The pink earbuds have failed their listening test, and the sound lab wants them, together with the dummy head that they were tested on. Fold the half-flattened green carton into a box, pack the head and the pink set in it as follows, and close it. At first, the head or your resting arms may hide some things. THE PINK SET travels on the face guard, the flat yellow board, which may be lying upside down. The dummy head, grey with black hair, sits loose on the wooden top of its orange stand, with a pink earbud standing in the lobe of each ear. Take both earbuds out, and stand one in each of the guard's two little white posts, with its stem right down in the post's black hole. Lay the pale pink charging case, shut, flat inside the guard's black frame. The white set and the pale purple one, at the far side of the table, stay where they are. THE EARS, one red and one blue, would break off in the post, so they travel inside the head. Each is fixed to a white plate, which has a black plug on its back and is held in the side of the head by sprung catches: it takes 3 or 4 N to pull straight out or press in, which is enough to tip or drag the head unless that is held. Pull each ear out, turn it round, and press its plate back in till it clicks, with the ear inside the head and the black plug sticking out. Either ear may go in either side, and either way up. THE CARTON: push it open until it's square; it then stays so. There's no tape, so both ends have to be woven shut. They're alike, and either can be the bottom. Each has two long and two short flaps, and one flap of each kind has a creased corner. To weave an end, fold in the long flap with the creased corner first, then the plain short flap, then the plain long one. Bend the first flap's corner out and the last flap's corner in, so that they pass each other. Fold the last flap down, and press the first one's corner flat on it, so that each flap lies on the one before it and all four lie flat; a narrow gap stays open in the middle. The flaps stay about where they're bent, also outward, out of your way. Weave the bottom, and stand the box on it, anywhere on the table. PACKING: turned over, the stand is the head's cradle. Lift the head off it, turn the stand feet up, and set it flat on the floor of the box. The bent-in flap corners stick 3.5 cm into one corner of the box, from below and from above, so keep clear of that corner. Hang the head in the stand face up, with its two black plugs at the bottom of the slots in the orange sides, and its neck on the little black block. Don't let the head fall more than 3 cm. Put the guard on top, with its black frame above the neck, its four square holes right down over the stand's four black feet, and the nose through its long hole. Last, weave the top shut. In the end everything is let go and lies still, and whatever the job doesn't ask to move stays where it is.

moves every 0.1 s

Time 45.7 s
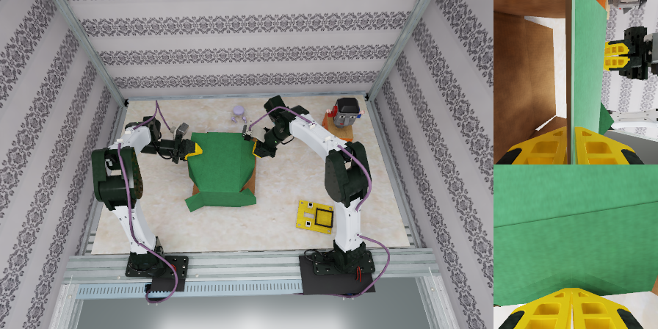C561 R501714377442582497512511599000 L454703377594533505533406497002

R476517503507498503500
R470517502505498503500
R473514500503498502500
R481513498
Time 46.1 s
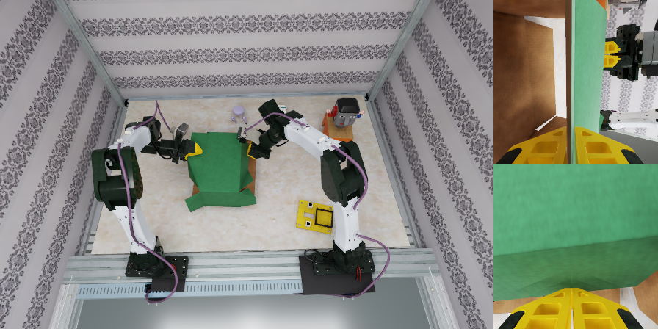C561 R496717379441580500511507599000 L454703377594533505533406497002

R488507497
R491504497
R509494499502500502500
R526484501503500502500
